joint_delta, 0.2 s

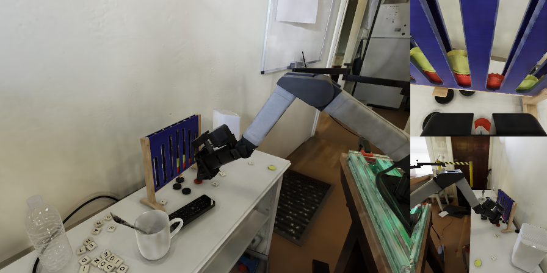R joints -7 150 87 26 0 0, 580 -67 18, 80 -10 -59, -12 -99 0, 0. Camera 318 567 504, 32 -85 -41, -94 -35 0

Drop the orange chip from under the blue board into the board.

R496513510500496499500
